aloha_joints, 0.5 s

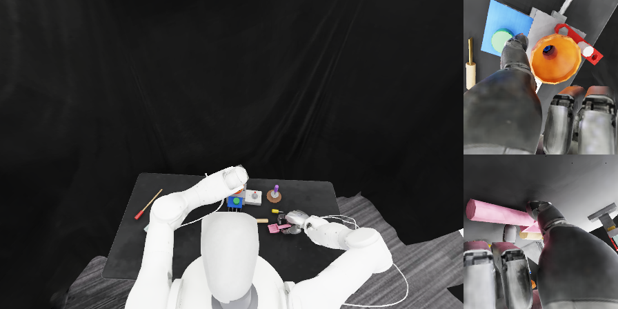R joints 100 -57 -58 82 -73 -31 25, 412 -265 15, -4 51 -86, -98 -19 -7, 28, tips -34 -75 201, -32 -110 199, -19 -75 100, -1 -79 94, 18 -86 82. L joints 96 -6 -10 61 -114 40 -7, 585 -18 160, 18 38 -91, 90 -44 0, 90, tips -57 46 199, -59 150 198, -27 76 99, -7 78 93, 13 87 85. Camera -89 -5 1209, 64 0 -77, 1 -100 0
[1.677, -0.112, -0.170, 1.057, -1.993, 0.698, -0.128, 0.92, -0.057, 0.046, 0.199, -0.059, 0.150, 0.198, -0.027, 0.076, 0.099, -0.007, 0.078, 0.093, 0.013, 0.087, 0.085, 1.746, -0.991, -1.015, 1.434, -1.270, -0.545, 0.440, 0.29, -0.034, -0.075, 0.201, -0.032, -0.110, 0.199, -0.019, -0.075, 0.100, -0.001, -0.079, 0.094, 0.018, -0.086, 0.082]

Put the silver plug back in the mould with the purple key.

[1.638, -0.057, -0.199, 0.948, -2.021, 0.640, -0.095, 0.95, -0.056, 0.047, 0.200, -0.059, 0.150, 0.198, -0.027, 0.076, 0.099, -0.007, 0.078, 0.093, 0.013, 0.087, 0.085, 1.958, -1.049, -1.067, 1.565, -1.385, -0.418, 0.314, 0.32, -0.034, -0.076, 0.200, -0.032, -0.110, 0.198, -0.019, -0.075, 0.100, -0.001, -0.079, 0.094, 0.018, -0.086, 0.082]
